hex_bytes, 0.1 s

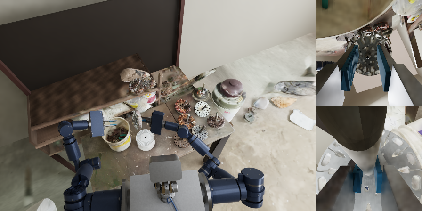R -142 1078 644, -96 0 29, -13 89 -43, 11. L -312 1052 597, 82 47 32, -14 -38 91, 22. Camera 1314, -2 82 57, 100 2 0

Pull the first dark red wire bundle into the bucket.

800800800800800800FFF800800800800800800C20
